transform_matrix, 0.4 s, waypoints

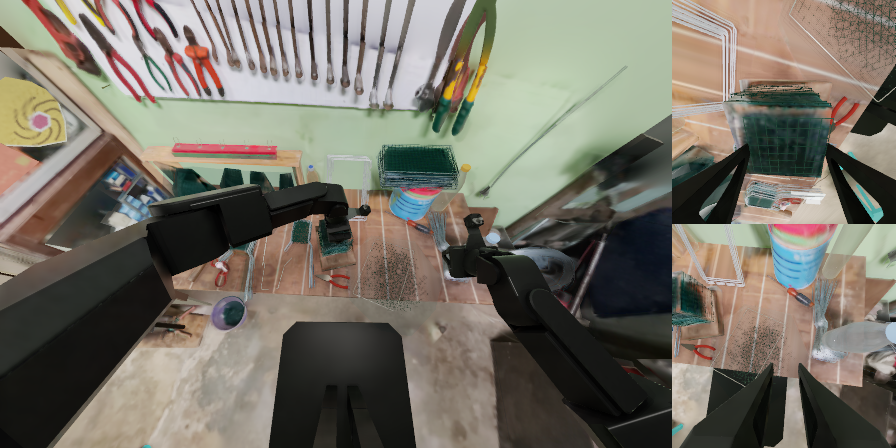R 417 -274 235, 53 4 -85, 8 -100 1, 29. L 537 32 146, 2 0 -100, -97 -23 -2, 85. Base. Camera 218 23 733, 50 1 -86, 1 -100 -1
right matrix: 0.847 0.081 0.526 0.417 0.071 -0.997 0.038 -0.274 0.527 0.005 -0.850 0.235; gripper: 0.029
left matrix: 0.231 -0.973 0.020 0.537 -0.973 -0.231 0.001 0.032 0.004 -0.020 -1.000 0.146; gripper: 0.085
base: 0.000 0.000 0.000

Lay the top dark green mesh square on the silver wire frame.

right gripper: 0.030
left matrix: 0.232 -0.973 0.017 0.536 -0.973 -0.232 0.006 0.033 -0.001 -0.018 -1.000 0.149; gripper: 0.081
